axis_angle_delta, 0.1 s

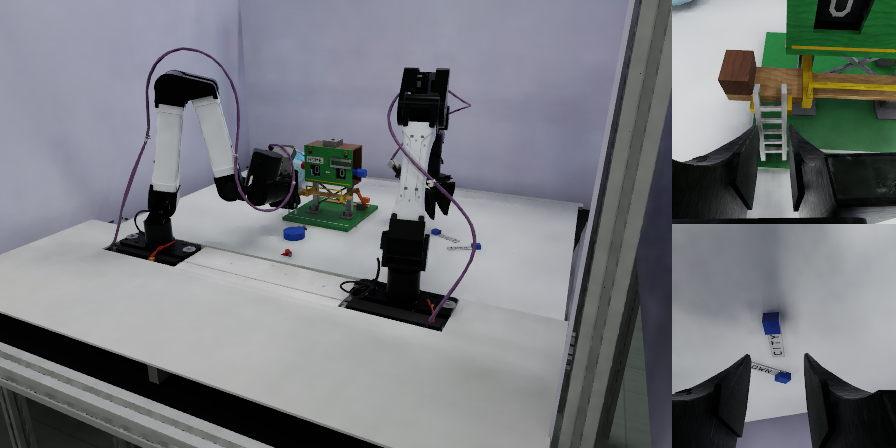R 384 -257 57, -1 0 -100, 89 -46 -1, 44. L 301 112 66, 99 6 -15, 6 -100 0, 23. Camera -878 -591 513, 84 41 -36, 44 -90 0

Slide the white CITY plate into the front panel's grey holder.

right gripper: 4.4
left position: 0.0 -0.3 -0.1; rotation: -0.08 0.14 -0.99 3.0; gripper: 0.8
